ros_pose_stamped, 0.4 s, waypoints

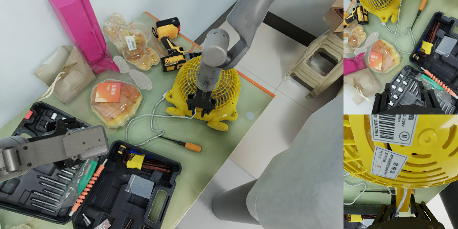R 305 -82 103, -9 20 -98, -89 -46 -2, 22. L 409 218 321, 11 -49 -86, -74 54 -40, 49. Camera 175 201 758, 27 -31 -91, -76 -65 0
right_pose: {position: {x: 0.3051, y: -0.0818, z: 0.1034}, orientation: {x: -0.850, y: 0.515, z: 0.090, w: 0.064}}
right_gripper: {position: 0.0224}
left_pose: {position: {x: 0.4095, y: 0.2185, z: 0.3210}, orientation: {x: 0.409, y: -0.874, z: 0.255, w: 0.056}}
left_gripper: {position: 0.0494}

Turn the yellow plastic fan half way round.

right_pose: {position: {x: 0.3060, y: -0.0826, z: 0.1039}, orientation: {x: -0.851, y: 0.514, z: 0.088, w: 0.064}}
right_gripper: {position: 0.0461}
left_pose: {position: {x: 0.4096, y: 0.2187, z: 0.3210}, orientation: {x: 0.410, y: -0.874, z: 0.255, w: 0.056}}
left_gripper: {position: 0.0504}
